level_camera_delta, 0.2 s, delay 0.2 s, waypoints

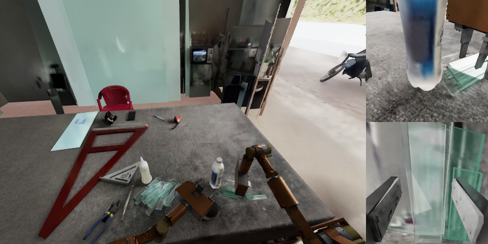R 290 761 449, -1 100 0, -30 0 -95, 37. L 122 688 420, 70 18 69, 70 -1 -71, 84. Base. Camera 785, 0 58 82, 100 0 0

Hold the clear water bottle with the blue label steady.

R500495497500499500499 L500500500500500500499 B500500500
